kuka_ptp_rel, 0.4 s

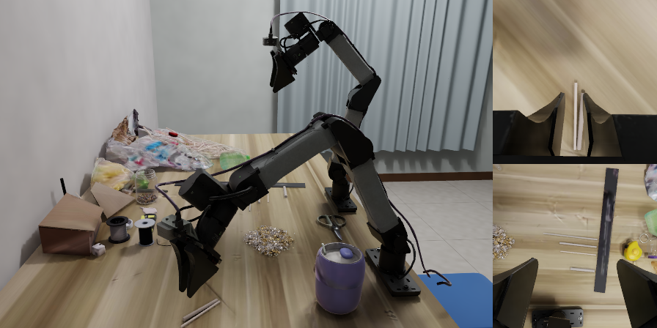R joints -10 77 126 -87 -6 -10, 249 -271 425, 78 -5 -62, 0 -100 7, 87. L joints 11 118 87 -15 -26 -24, 506 392 92, 54 54 -64, 71 -70 0, 20. Camera 424 1114 597, -6 -95 -31, -100 6 0

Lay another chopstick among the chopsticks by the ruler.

R: GRIP(87.0)
L: PTP_REL {A1 -0.06, A2 3.48, A3 -2.08, A4 5.59, A5 -0.04, A6 -0.05}
L: GRIP(21.3)
